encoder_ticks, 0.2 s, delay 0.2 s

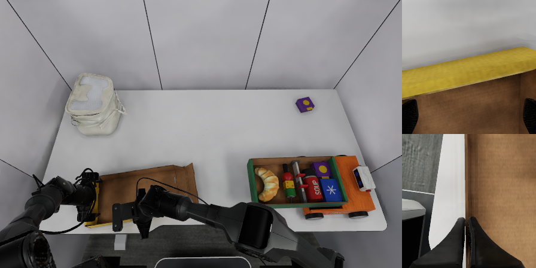R joints 70 136 -106 11 45 -36, 156 218 41, -2 40 -92, 99 15 5, 3. L joints 23 84 -30 -20 32 -51, 221 360 46, 20 -9 -98, 98 4 19, 99. Camera 10 19 856, 49 -1 -87, -1 -100 0
2850,3599,840,2175,2560,1635,3,2314,3005,1706,1818,2415,1463,99

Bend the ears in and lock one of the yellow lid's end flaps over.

2850,3621,855,2172,2572,1638,0,2269,3021,1677,1962,2446,1251,99
